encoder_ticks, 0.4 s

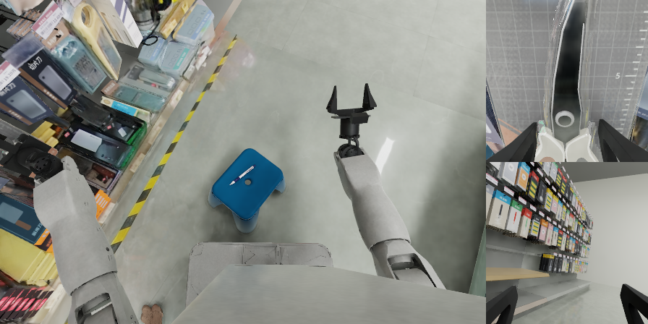R joints -3 -13 8 66 0 54 -8, 642 -272 526, 84 8 54, 0 -99 15, 89. L joints -6 12 33 -87 21 9 -34, 437 745 507, 39 89 -23, 91 -40 0, 51. Torso joints -614. Base. Camera 164 61 1156, 34 0 -94, 1 -100 0
2011,1905,2137,2798,2043,2667,1955,89,1976,2181,2418,1063,2286,2145,1661,51,-614,0,0,2048

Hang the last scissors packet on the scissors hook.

2011,1905,2137,2798,2043,2667,1955,89,1983,2191,2411,1103,2266,2078,1667,36,-614,0,0,2048
